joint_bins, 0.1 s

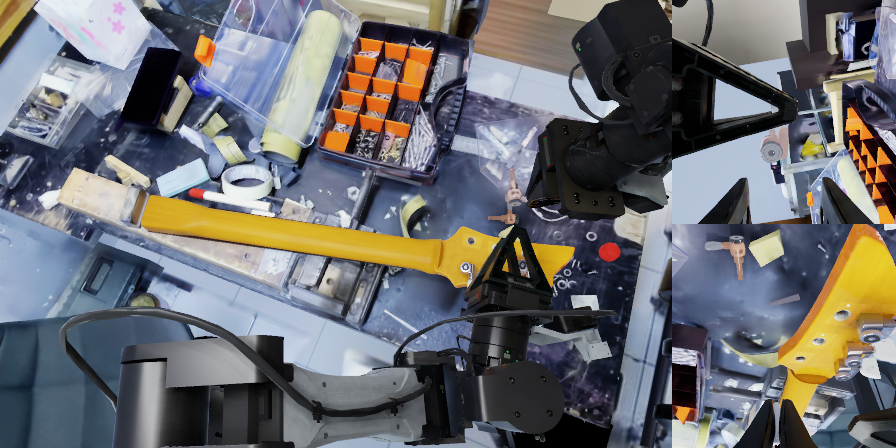R joints 27 112 109 -82 -15 107, 325 -95 193, -3 28 -96, -98 -18 -2, 5. L joints -76 113 57 49 -72 92, 263 -72 193, 100 -6 -4, -3 15 -99, 35. Camera 70 40 721, 32 16 -93, 20 -97 -10

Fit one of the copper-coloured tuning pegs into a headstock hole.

128 128 128 128 128 128 0 130 128 128 129 130 129 92
